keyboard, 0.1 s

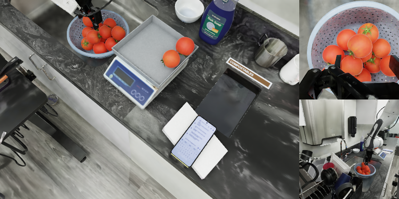R -199 645 616, 0 100 0, -78 1 62, 78. Camera 672, 5 91 41, 100 -6 0

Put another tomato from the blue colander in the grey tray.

-
